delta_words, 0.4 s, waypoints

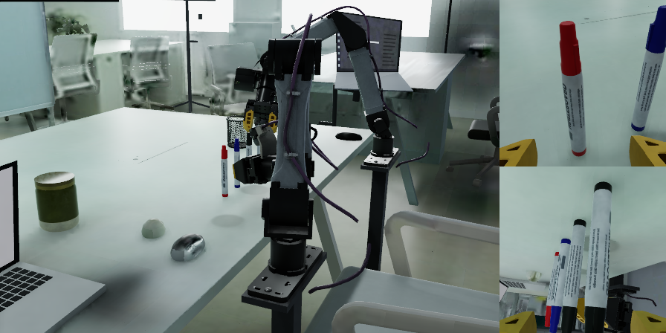R 27 352 1495, -16 70 -69, 99 11 -12, 45. L -12 376 1218, -69 19 69, 71 1 71, 44. Camera 468, 0 29 96, 100 0 0

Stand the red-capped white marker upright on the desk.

done
